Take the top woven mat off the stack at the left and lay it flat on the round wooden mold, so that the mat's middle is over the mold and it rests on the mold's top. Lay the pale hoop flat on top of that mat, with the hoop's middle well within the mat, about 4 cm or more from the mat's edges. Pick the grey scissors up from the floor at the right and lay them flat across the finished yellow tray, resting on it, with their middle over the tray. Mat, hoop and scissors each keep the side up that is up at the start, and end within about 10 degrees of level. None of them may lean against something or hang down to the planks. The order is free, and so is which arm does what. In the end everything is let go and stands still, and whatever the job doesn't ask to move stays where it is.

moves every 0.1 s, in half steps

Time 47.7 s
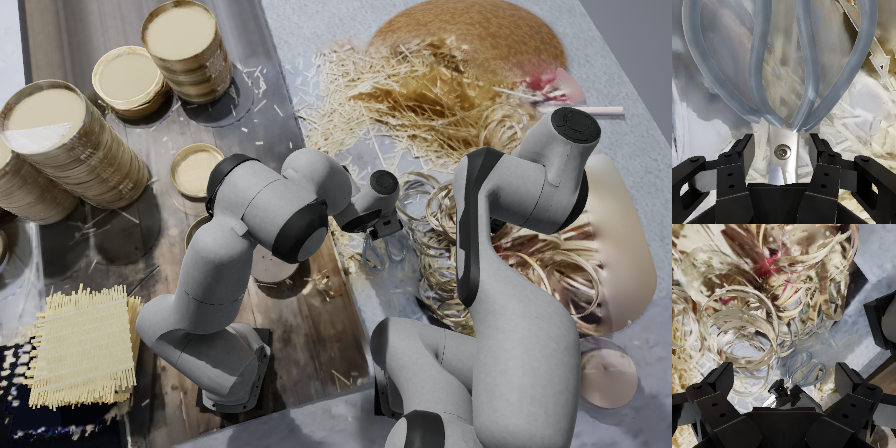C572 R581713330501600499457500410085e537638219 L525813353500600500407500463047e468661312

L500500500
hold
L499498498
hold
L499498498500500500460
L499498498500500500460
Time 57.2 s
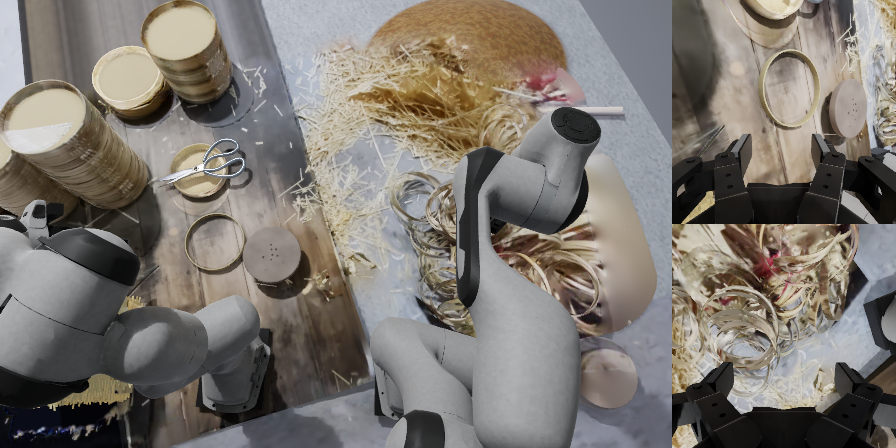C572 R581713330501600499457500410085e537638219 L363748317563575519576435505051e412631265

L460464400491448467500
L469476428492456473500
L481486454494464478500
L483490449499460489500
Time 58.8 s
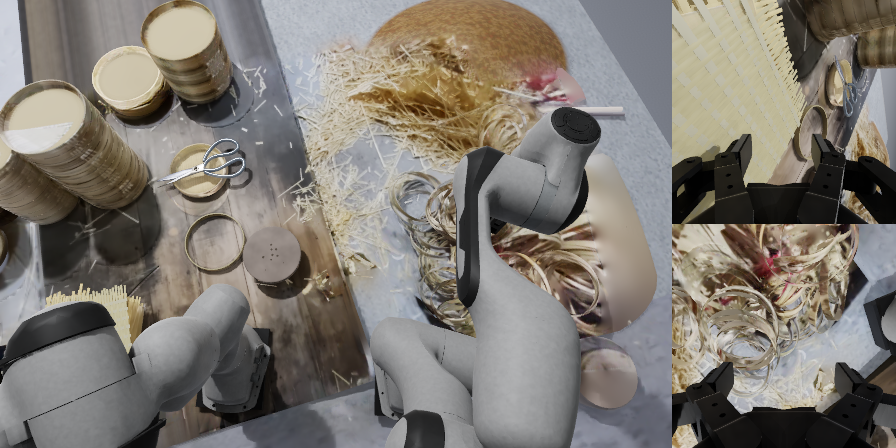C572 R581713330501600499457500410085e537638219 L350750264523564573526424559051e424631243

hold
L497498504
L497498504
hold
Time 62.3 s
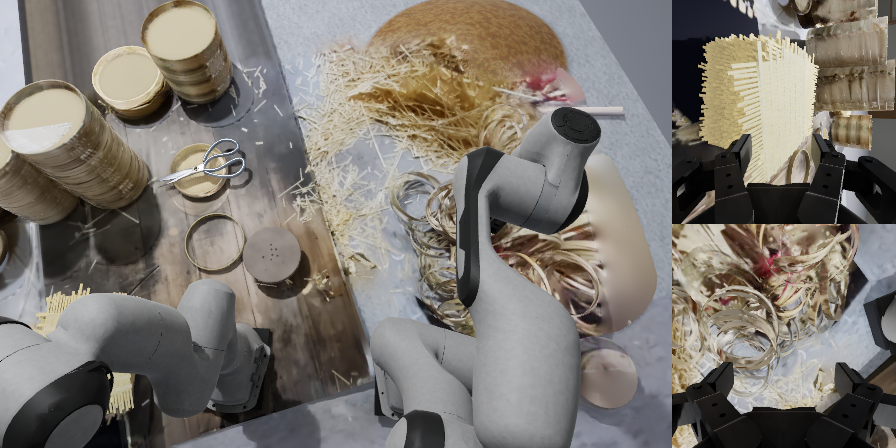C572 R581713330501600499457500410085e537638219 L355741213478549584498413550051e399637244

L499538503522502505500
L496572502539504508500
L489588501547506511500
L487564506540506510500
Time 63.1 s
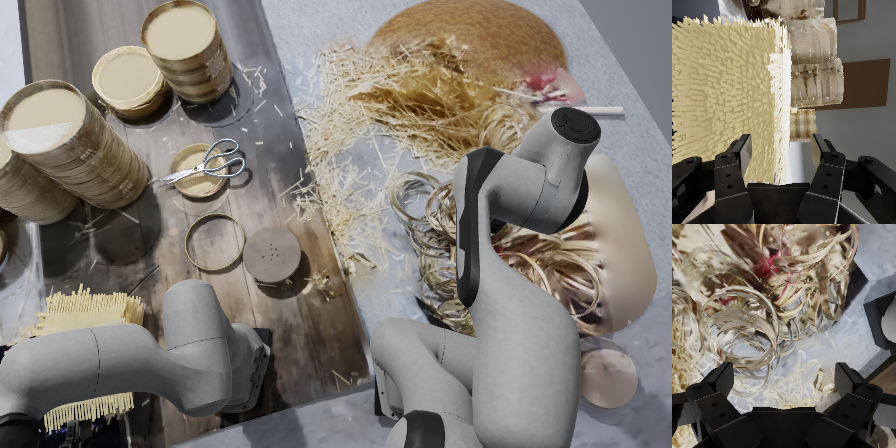C572 R581713330501600499457500410085e537638219 L353760221480511597507401513051e372662229

L493512536508500503500
L494504516
L497500504
L498500496501498502460
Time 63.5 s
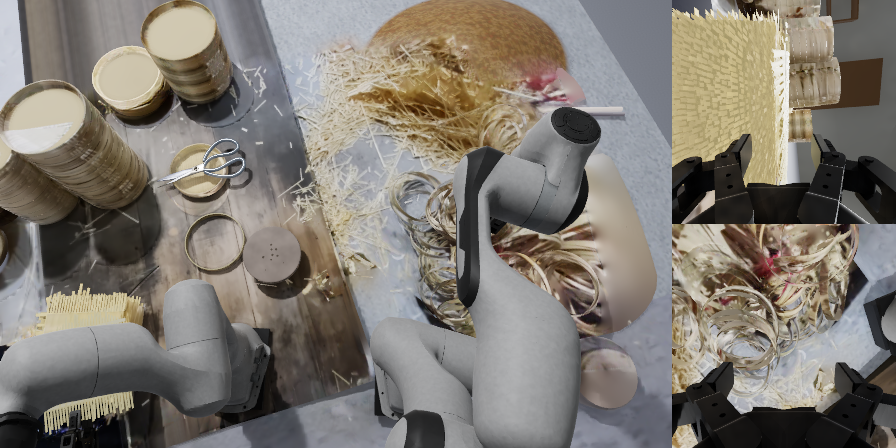C572 R581713330501600499457500410085e537638219 L352760225480509598507401510049e370662230

L498500496501498502460
L499500498501498502460
L499500498500498500462
L500500500500500500471
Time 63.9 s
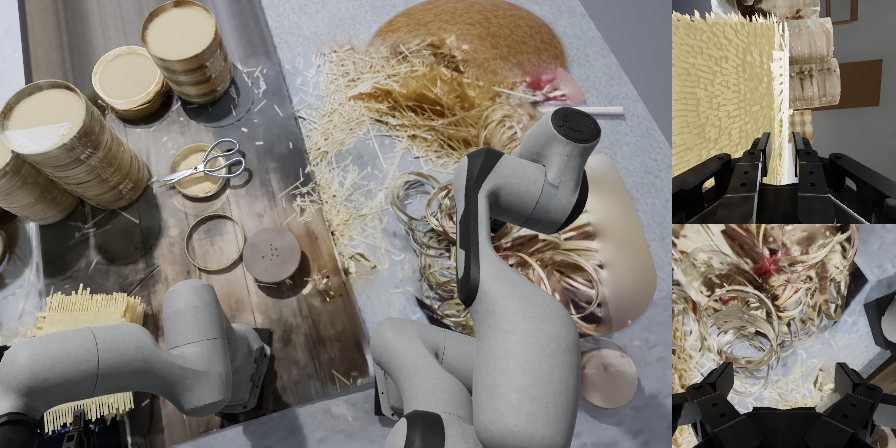C572 R581713330501600499457500410085e537638219 L352760224480508598508401510015e371662230

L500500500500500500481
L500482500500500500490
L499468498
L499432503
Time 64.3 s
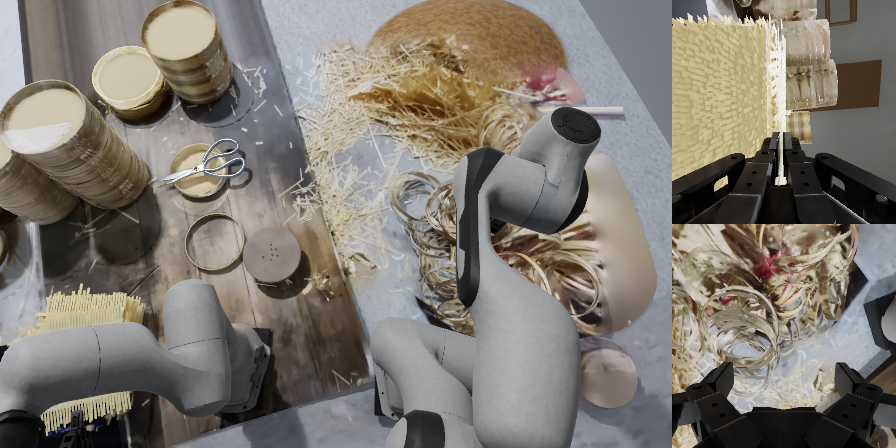C572 R581713330501600499457500410085e537638219 L351756224479508598508401510003e373659231

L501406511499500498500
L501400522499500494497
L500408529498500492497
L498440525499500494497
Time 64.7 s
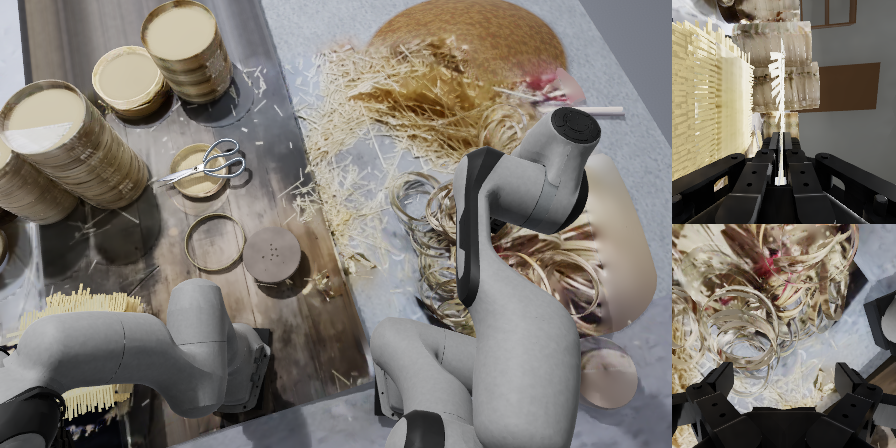C572 R581713330501600499457500410085e537638219 L351737228480509597504401510003e384646238

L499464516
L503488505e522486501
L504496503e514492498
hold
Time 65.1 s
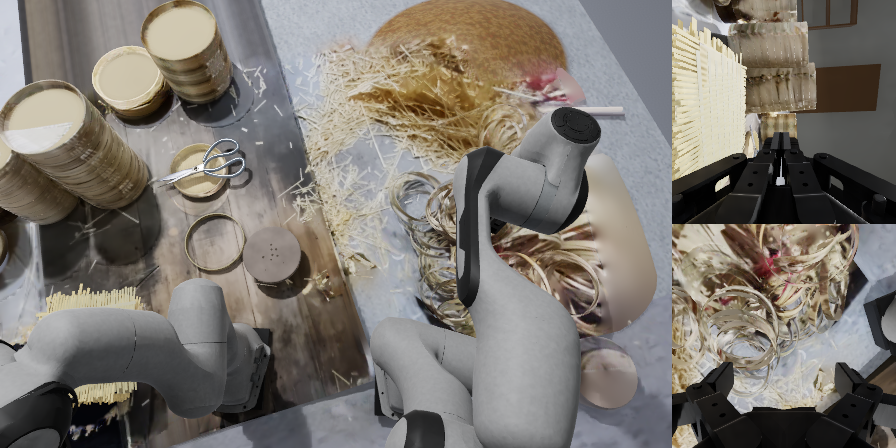C572 R581713330501600499457500410085e537638219 L350734229479510597504401511001e389643239

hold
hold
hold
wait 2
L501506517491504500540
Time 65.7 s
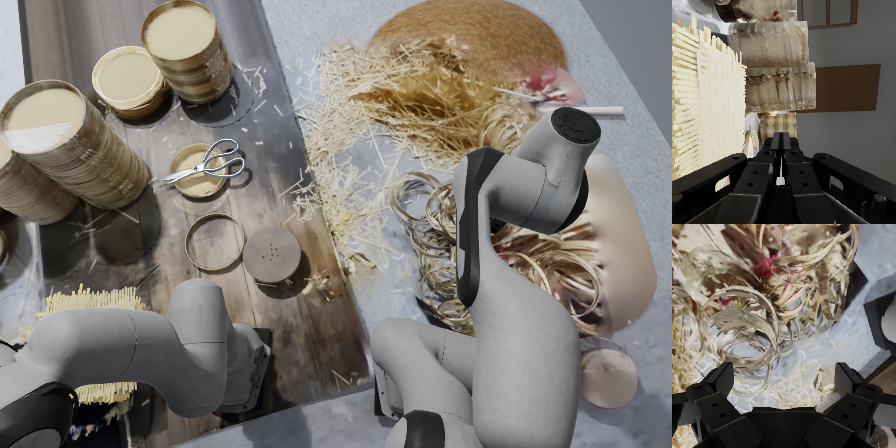C572 R581713330501600499457500410085e537638219 L351735229480510597503401511003e391641240

L501512535482508500540
L499526578462518500540
L500536604449524499538
L499540615445524499529
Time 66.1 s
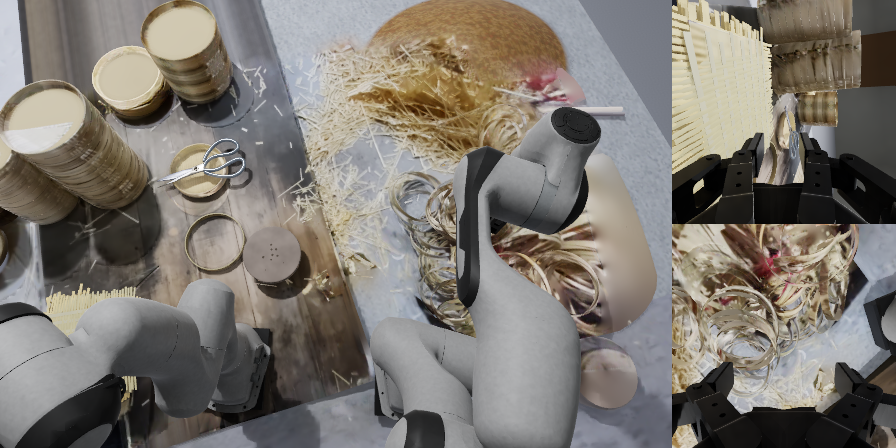C572 R581713330501600499457500410085e537638219 L350741245494538592507408538035e411633245

L501536610448520502520
L505532577459516502511
L502526561467514500500
L501528535481510498500
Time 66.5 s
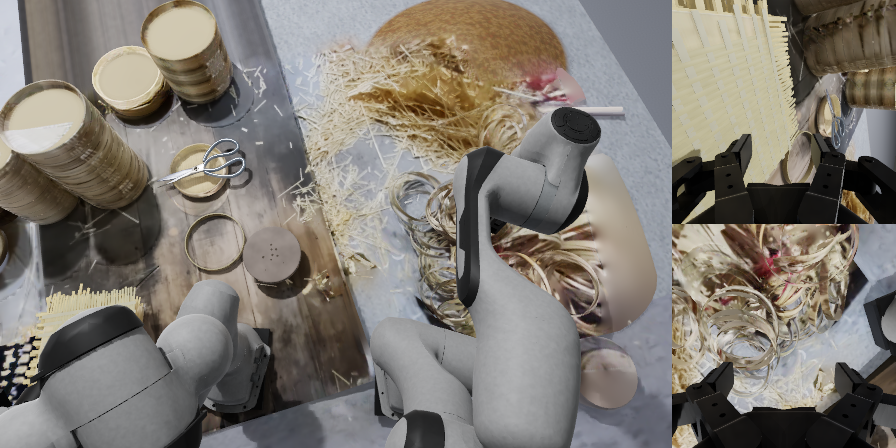C572 R581713330501600499457500410085e537638219 L351746261504561579514422560051e435631242

L499528522488504499500
L500536509
L499544503
L498536492
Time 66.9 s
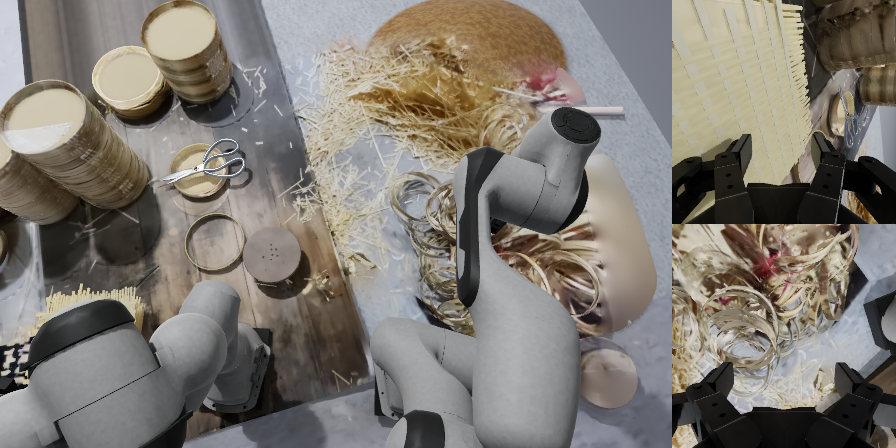C572 R581713330501600499457500410085e537638219 L351754263505564577514424563051e431630244

L498524481
L498504457
L503500441
L505498436
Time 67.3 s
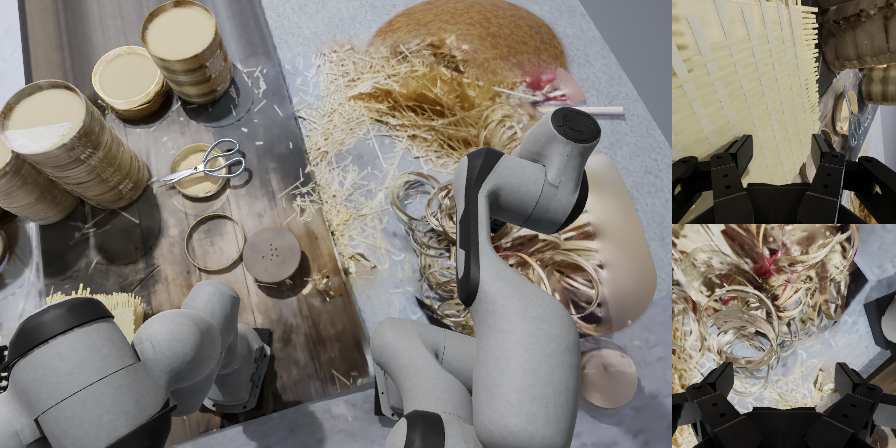C572 R581713330501600499457500410085e537638219 L351754254504564577515423563051e426630244

L506494446
L504478461
L504460465
L506460451506494499500
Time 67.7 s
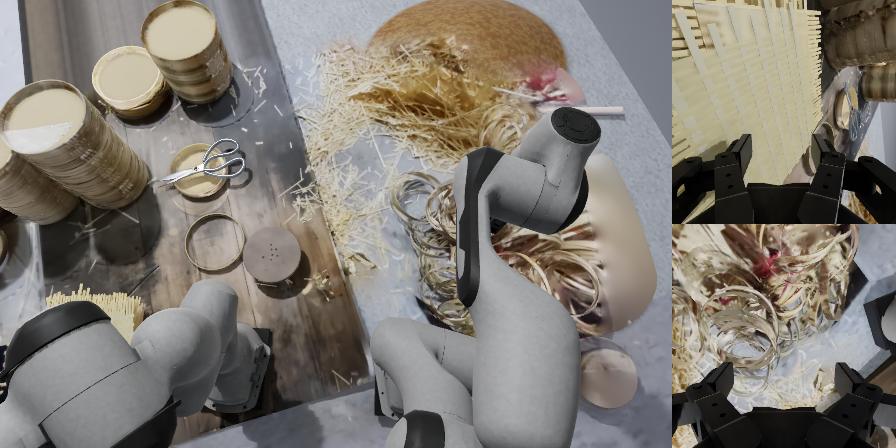C572 R581713330501600499457500410085e537638219 L352749246504564577514423563051e426630244

L511472438511486499500
L514482403516478501500
L511476382519476502500
L509472381517478503500
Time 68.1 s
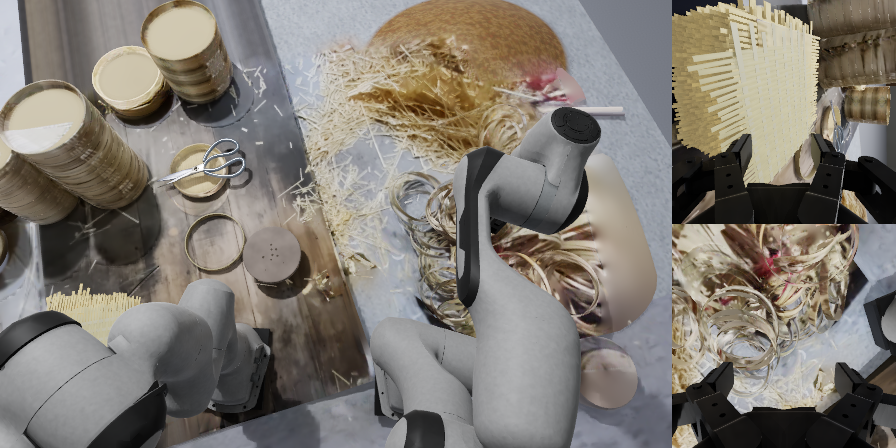C572 R581713330501600499457500410085e537638219 L355744225490555583505417556051e419631243

L508478399513482500500
L499486441509488500500
L501490460507492501500e440518499
L499494483505496502500e470510501
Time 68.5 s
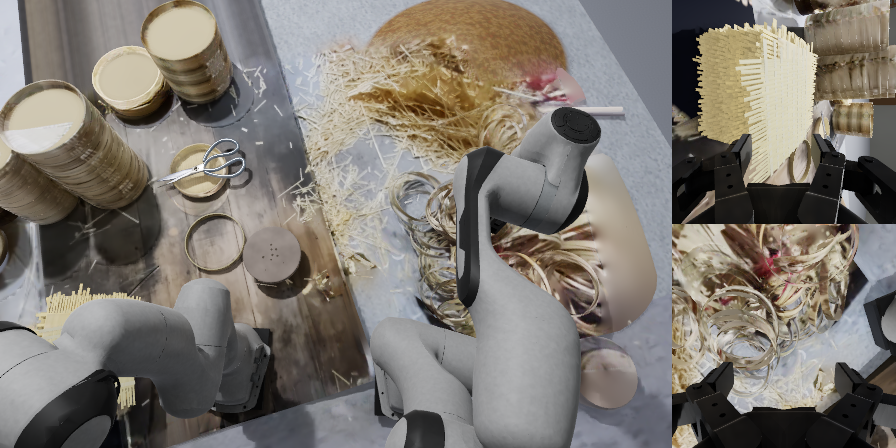C572 R581713330501600499457500410085e537638219 L356741213483550585501414551051e405634243

L497498495
hold
hold
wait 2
L497518504509500500500
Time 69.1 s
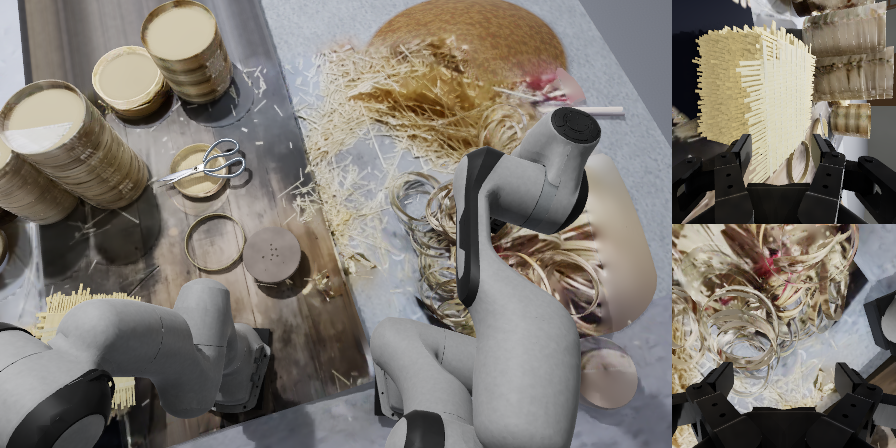C572 R581713330501600499457500410085e537638219 L356741213483548586502413549051e400637242

L498536510519502502500
L497574517537504505500
L490590520548506508500
L488572521541504507500
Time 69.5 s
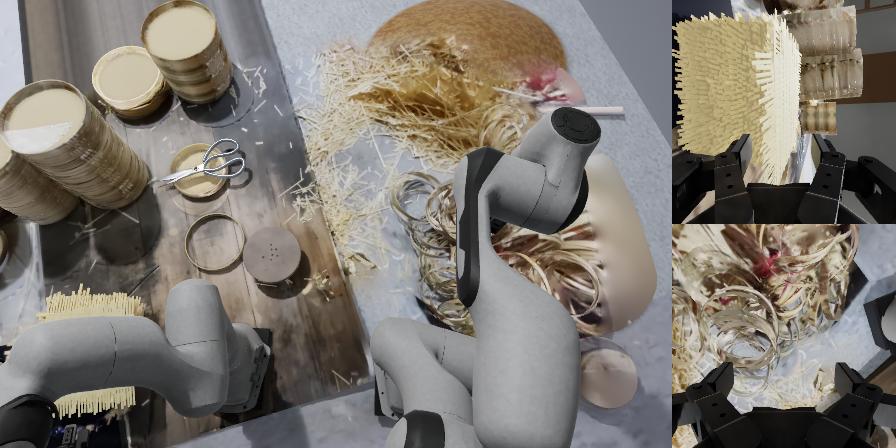C572 R581713330501600499457500410085e537638219 L355756218483523596505403524051e379652234

L490544520527504505500
L487506533515502504500
L492506545514502502500
L496516544510500502500
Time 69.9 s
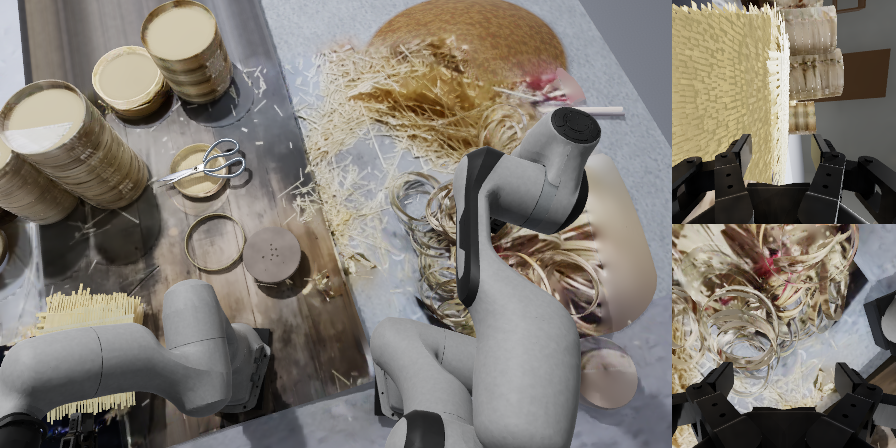C572 R581713330501600499457500410085e537638219 L354760225485511598508401512051e373660230

L494512538507500501500
L495504518
L500500504
L501500497500500500460
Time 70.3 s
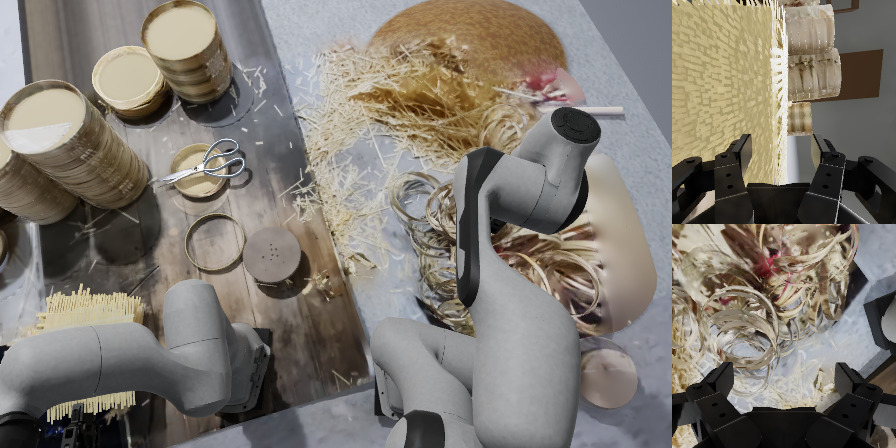C572 R581713330501600499457500410085e537638219 L353760228485508598508401510049e372661231

L501500497500500500460
L500500500500500500460
L500500500500500500462
L500500500500500500471
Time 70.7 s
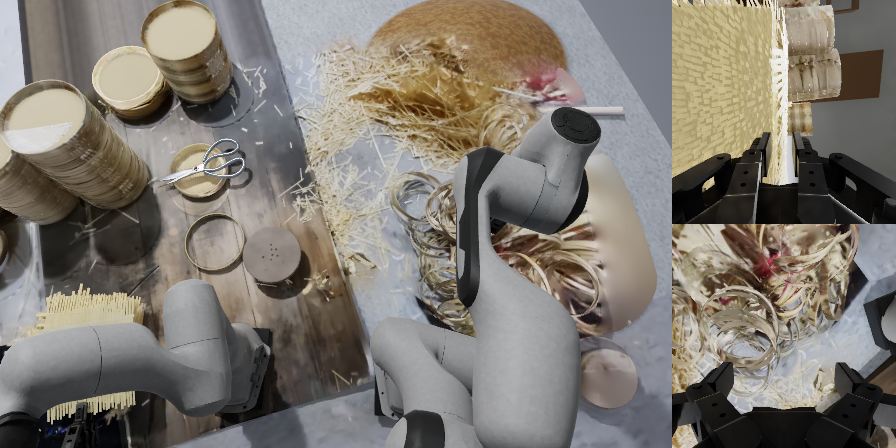C572 R581713330501600499457500410085e537638219 L353760228484508598508401510014e372660231

L500500500500500500481
L500482500500500500490
L500466500
L500430504
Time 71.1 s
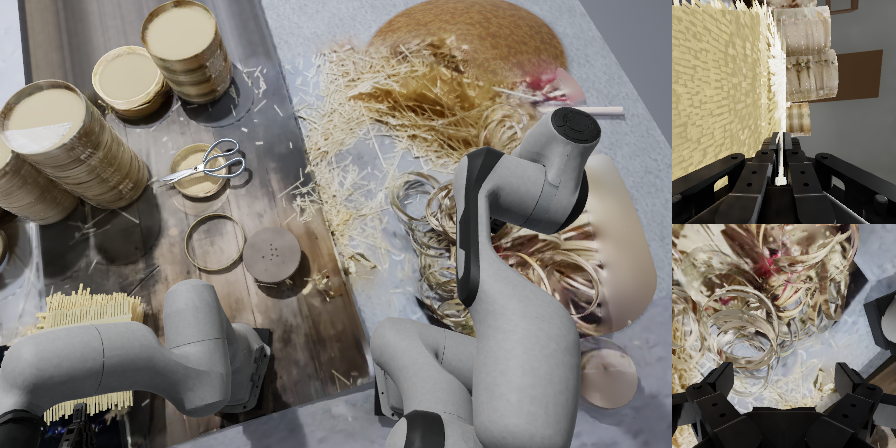C572 R581713330501600499457500410085e537638219 L352756228484508598508401510003e375657232

L501406511499500498500
L501404522497500495497
L500410529498500492497
L498440525499500494497
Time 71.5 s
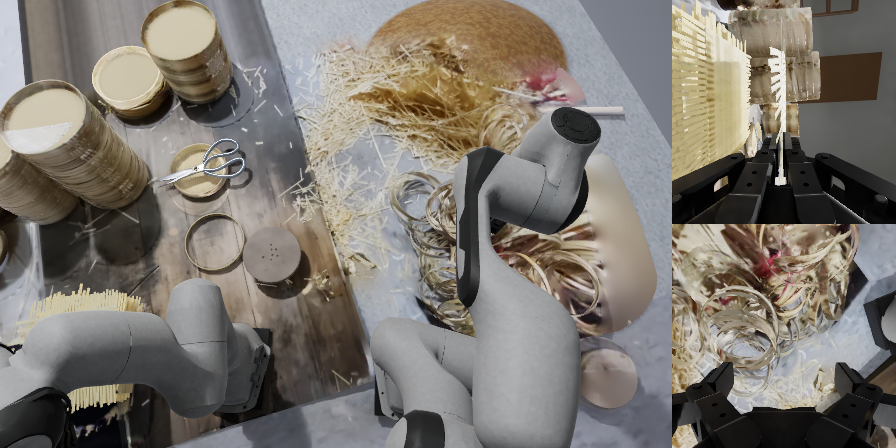C572 R581713330501600499457500410085e537638219 L352737232485510598505401510003e387644238

L499464516
L503490505
L504498503
hold
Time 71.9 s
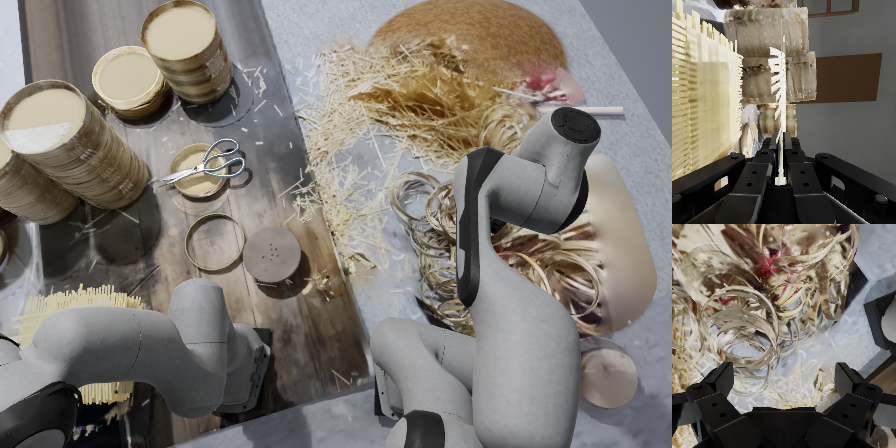C572 R581713330501600499457500410085e537638219 L352734233485510598504401511003e391641240

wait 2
L499502521499508498497
L497504541499514498497
L489508589497528499497
L487514619497538499497
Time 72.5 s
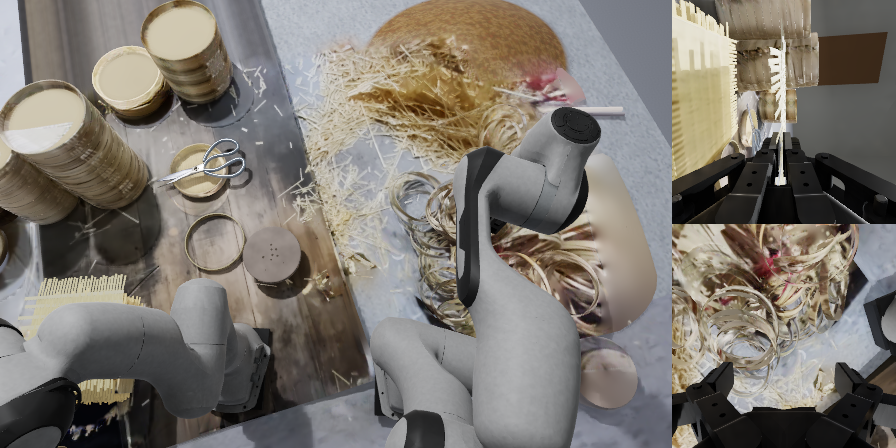C572 R581713330501600499457500410085e537638219 L351735245499511599505401511003e391640244

L494512639495546498497
L502510636495544498497
L521502631496544500497
L535498627497544499497
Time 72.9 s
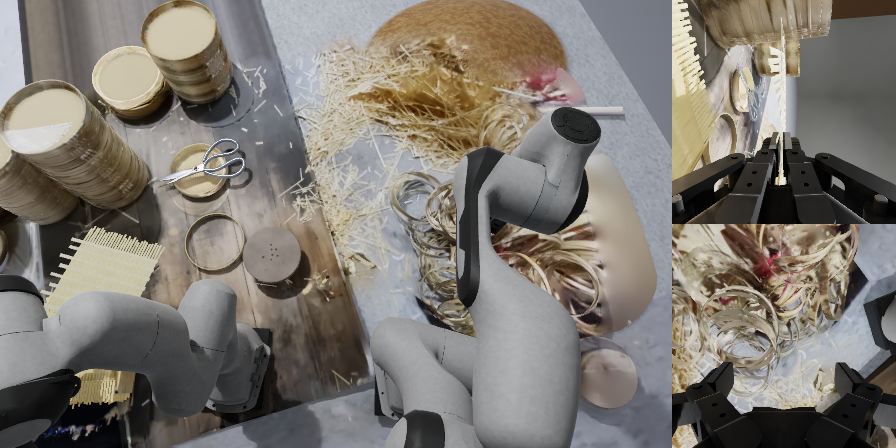C572 R581713330501600499457500410085e537638219 L353737273533513594508401511003e393638254

L549500625497546499497
L559502622499546498497
L575502613499546498497
L585502606500546500497
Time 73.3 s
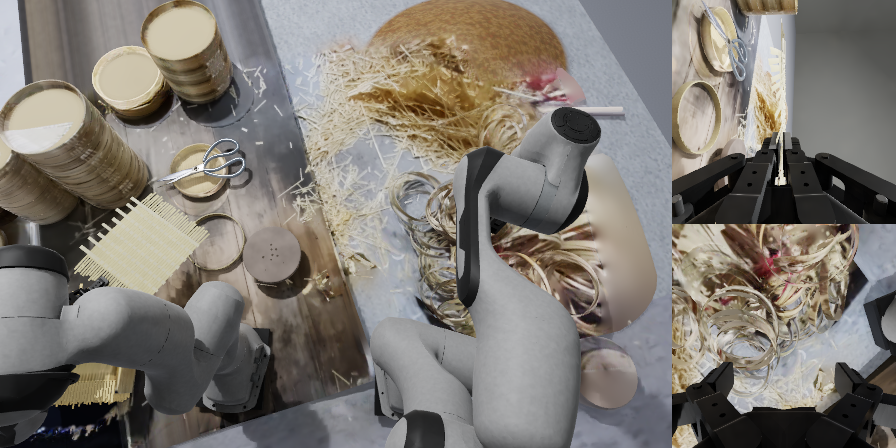C572 R581713330501600499457500410085e537638219 L367737298563513577510401509003e396636262

L595510595498548501497
L600522588498548501497
L606542572496546502497
L609554564498546501497
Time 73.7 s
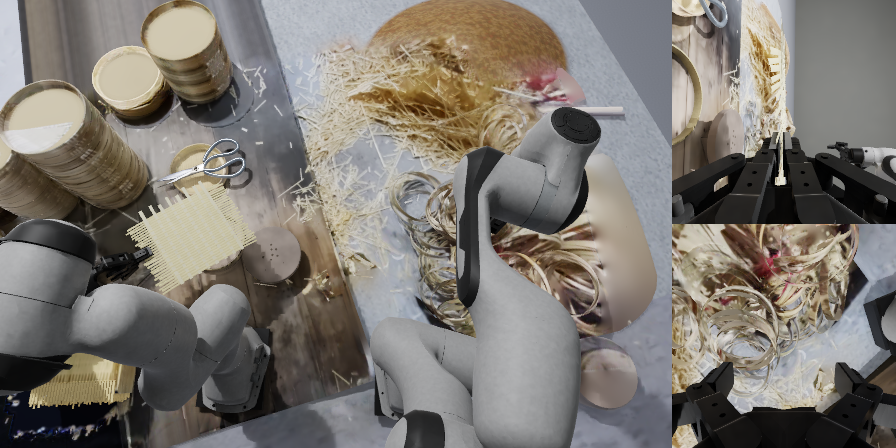C572 R581713330501600499457500410085e537638219 L389742315586514550513401506003e399636272

L611562550498546501497
L611566543498546501497
L611568530497546504497
L614566522499546503497
